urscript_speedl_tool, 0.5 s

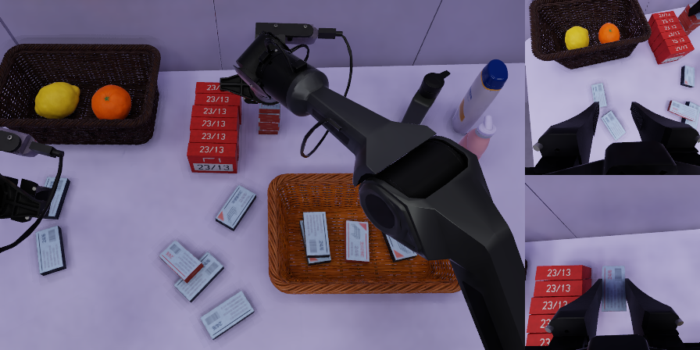R 14 601 493, 2 86 50, 100 0 -4, 35. L -343 550 270, 15 86 49, 96 -1 -28, 54. Camera 685, 0 88 47, 100 0 0

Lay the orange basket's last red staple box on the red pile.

speedl(in_tool([0.001, 0.000, 0.000, 0.00, 0.00, 0.00]), a=5) # right
rq_move(116) # right
speedl(in_tool([0.000, 0.000, 0.000, 0.00, 0.00, 0.00]), a=5) # left
rq_move(117) # left
